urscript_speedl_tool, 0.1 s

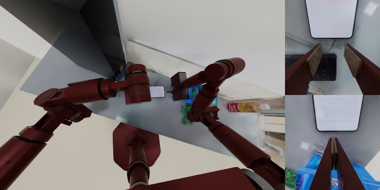R 224 499 116, -11 99 -1, -5 0 100, 0. L 32 499 110, 10 99 1, 5 0 -100, 38. Base. Head -8 80. Camera 531, 9 98 18, 100 -9 0

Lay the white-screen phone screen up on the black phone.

speedl(in_tool([-0.001, 0.013, 0.043, 0.00, 0.04, 0.05]), a=5) # right
rq_move(255) # right
speedl(in_tool([-0.010, 0.009, 0.038, 0.01, -0.01, 0.03]), a=5) # left
rq_move(130) # left
set_base([0.000, 0.000, 0.00])
set_head([0.00, 0.00])
